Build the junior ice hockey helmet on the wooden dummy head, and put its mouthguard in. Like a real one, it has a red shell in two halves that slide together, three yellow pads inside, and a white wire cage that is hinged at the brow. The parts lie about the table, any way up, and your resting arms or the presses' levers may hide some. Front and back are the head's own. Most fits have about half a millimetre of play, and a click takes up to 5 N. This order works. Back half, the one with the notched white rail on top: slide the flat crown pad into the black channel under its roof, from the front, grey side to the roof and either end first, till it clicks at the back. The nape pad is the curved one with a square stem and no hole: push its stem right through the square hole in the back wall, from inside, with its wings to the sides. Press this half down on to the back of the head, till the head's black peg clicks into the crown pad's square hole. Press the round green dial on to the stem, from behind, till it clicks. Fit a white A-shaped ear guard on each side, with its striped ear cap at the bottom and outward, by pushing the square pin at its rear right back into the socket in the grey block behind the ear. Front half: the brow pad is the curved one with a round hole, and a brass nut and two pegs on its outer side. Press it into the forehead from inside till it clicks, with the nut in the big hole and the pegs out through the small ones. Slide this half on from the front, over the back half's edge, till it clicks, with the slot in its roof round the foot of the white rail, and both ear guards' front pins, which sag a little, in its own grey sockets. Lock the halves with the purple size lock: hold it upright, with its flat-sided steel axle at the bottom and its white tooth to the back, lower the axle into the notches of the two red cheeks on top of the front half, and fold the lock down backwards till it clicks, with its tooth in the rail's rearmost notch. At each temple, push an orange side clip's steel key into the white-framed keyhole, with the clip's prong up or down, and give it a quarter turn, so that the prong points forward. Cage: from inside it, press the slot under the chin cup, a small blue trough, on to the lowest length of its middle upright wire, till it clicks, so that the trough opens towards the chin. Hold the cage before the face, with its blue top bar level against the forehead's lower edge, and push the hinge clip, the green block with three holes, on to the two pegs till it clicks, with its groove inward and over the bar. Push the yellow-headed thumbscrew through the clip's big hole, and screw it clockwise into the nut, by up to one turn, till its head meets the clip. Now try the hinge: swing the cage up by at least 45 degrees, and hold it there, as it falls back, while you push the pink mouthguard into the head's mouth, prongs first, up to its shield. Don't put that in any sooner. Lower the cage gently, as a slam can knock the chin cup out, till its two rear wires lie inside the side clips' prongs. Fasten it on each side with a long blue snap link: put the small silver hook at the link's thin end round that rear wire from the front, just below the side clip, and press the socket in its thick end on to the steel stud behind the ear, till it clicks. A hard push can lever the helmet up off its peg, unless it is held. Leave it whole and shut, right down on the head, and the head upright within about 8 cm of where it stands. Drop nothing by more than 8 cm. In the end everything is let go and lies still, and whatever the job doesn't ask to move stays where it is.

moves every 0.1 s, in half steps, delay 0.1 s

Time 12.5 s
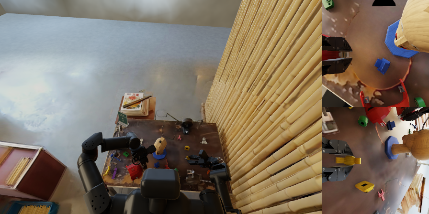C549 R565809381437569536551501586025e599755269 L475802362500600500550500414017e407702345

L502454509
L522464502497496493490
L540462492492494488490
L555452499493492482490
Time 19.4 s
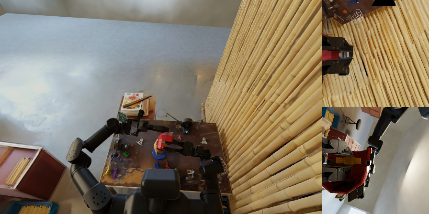C549 R508710364401491515517468593026e589760279 L518703383599507487503406467017e396707337

hold
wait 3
R500502502
R497502504
R495500503
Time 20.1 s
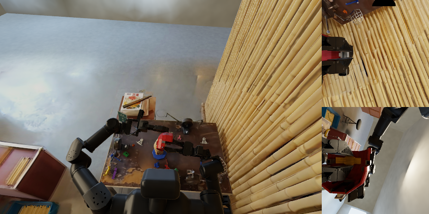C549 R507710364401492515517468593026e590760279 L518703383599507487503406467017e396707337

R494500501
R494500501
R494498501
R494498501
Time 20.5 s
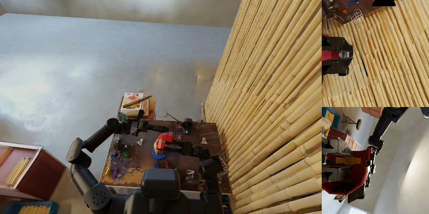C549 R506710364401492515516468593026e590760280 L518703383599507487503406467017e396707337

R494498501
R496498501
hold
hold
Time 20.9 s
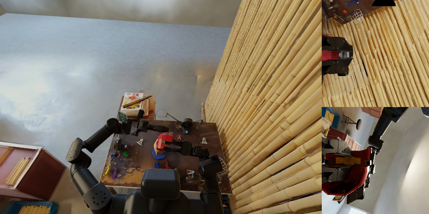C549 R505710364401492515516468593026e590760280 L518703383599507487503406467017e396707337

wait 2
R498500502
R491500502
R487498502
R489498502
R492500500
R489500502
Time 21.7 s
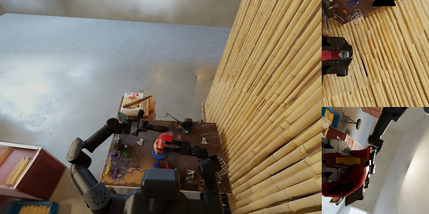C549 R503710364401492515517468593026e589760281 L518703383599507487503406467017e396707337

R490500500
R492500500
R494500501
R494500501
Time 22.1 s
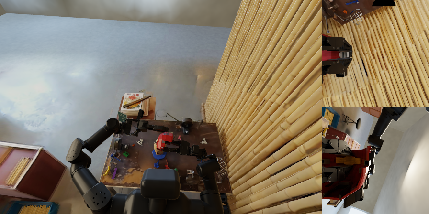C549 R502710365401492515517468593026e589760282 L518703383599507487503406467017e396707337

R496500501e509496504
R494500501e509496504
R496500499
R500500500
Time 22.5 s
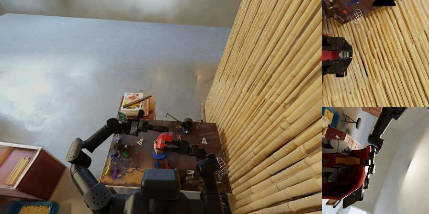C549 R501710365402492515517467593026e589760282 L518703383599507487503406467017e396707337

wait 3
R498500500502502502490
hold
R496500499
R494500499
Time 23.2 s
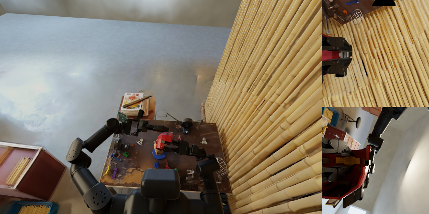C549 R501710365402491516518467593026e589760282 L518702383599507487503406467017e396707337

R494500499
R494500499
R500500500
hold
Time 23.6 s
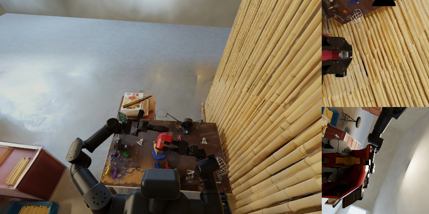C549 R500710365402491516518467593026e589760282 L518703383599507487503406467017e396707337

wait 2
R498500500500504502490
R498500500501506504490
R496500499
R494500501
R494500501
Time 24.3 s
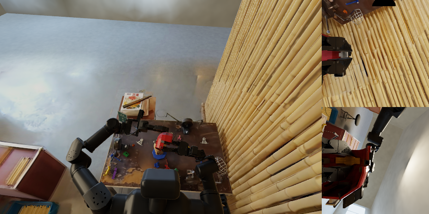C549 R500710366402489518521467592026e588760280 L518703383599507487503406467017e396707337

R494500499
R494500499e510496502
R494500499e510496502
R496500497
